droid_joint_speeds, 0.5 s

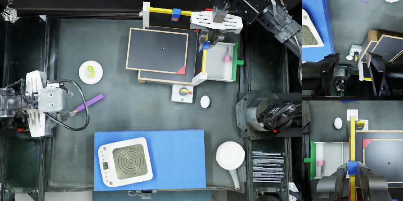R joints -52 10 -2 16 96 45, 232 -194 199, -34 5 -94, 10 100 1, 19. L joints 6 -38 27 0 71 -2, 28 215 294, 5 -50 -87, 99 12 0, 45. Camera -4 5 848, 8 -2 -100, 0 -100 2

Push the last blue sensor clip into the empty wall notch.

[0.01, 0.01, -0.01, -0.01, 0.00, 0.02, 0.50, 0.48, 0.09, -0.01, -0.45, -0.04, 0.37, 0.28]
